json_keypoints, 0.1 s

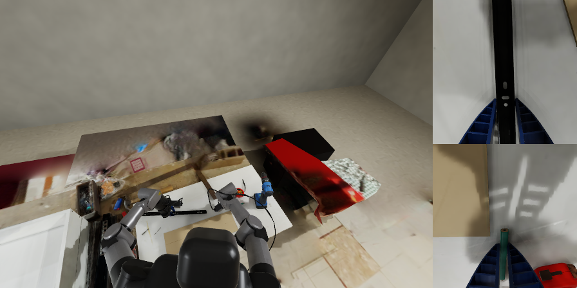R 513 -144 13, 15 -20 -97, 88 48 4, 9. L 432 253 14, 4 -34 -94, -99 -13 0, 24. Camera -51 -37 1229, 69 3 -73, 8 -100 3
{"right": {"points": [494.6, -120.3, 129.4, 500.5, -151.2, 12.8, 525.5, -137.5, 13.9]}, "left": {"points": [427.1, 294.1, 126.3, 410.7, 250.6, 13.6, 454.0, 256.3, 13.5]}}

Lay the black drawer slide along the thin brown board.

{"right": {"points": [493.7, -119.6, 129.6, 503.4, -148.3, 13.0, 520.9, -138.7, 13.8]}, "left": {"points": [427.3, 294.0, 126.4, 422.6, 252.1, 13.5, 442.4, 254.8, 13.5]}}
